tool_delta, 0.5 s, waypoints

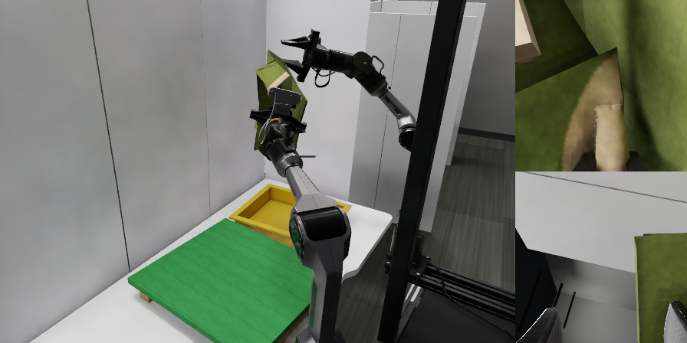R 70 192 1150, -96 -21 -16, -23 96 14, 44. L 58 337 1077, 8 -2 100, 97 25 -7, 11. Camera 866, 0 43 90, 100 0 0

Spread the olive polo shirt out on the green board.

R515515437493502509501 L493503497484480465489
